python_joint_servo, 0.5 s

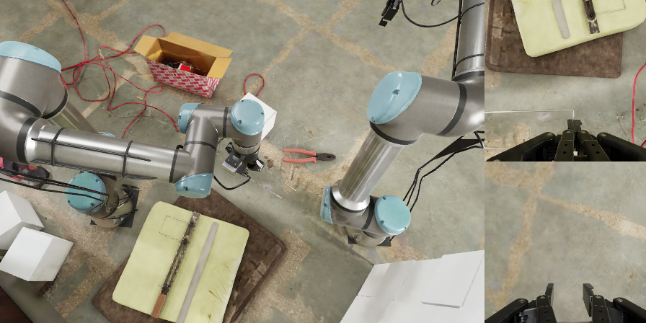R joints 80 -71 61 -80 -90 -83, 640 -453 362, 0 0 -100, -96 29 0, 42. L joints -2 -89 103 -103 -90 -61, 120 -12 227, 1 1 -100, 51 86 1, 3. Camera -221 -20 1099, 38 2 -93, 7 -100 1
right.servo_j([1.398, -1.234, 1.070, -1.403, -1.569, -1.447])
right.gripper.move(0.042)
left.servo_j([-0.030, -1.557, 1.795, -1.797, -1.566, -1.066])
left.gripper.move(0.003)

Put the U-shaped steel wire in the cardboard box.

left.servo_j([0.234, -1.800, 1.957, -1.667, -1.528, -0.886])
left.gripper.move(0.000)
